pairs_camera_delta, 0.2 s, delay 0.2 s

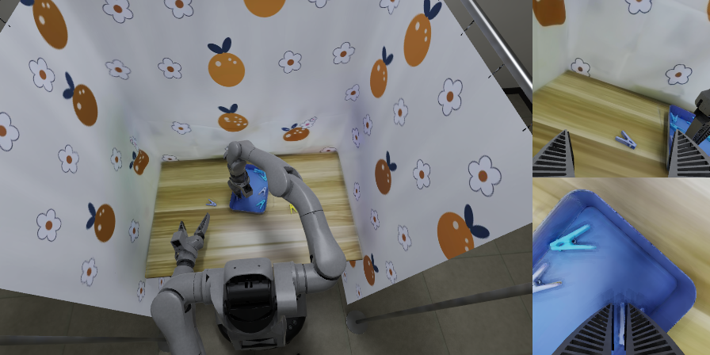R -123 90 1493, 1 48 88, -83 49 -26, 14. L -318 187 1308, -4 -61 79, 93 -31 -19, 119. Camera 1385, -1 -48 -88

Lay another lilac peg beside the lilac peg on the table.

R: position x=-2 y=+4 z=+8 rotation rx=+0.3 ry=-0.5 rz=+0.2 grip=+2
